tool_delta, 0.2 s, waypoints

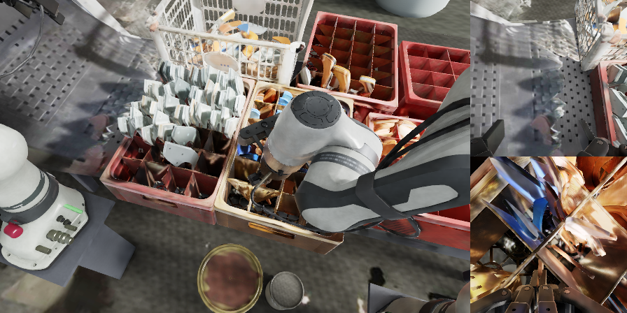R 83 626 319, -10 98 19, 88 0 47, 4. L -444 348 604, 12 90 42, 95 2 -31, 88. Camera 718, 0 85 53, 100 0 0

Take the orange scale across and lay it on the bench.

R500500501500500499496
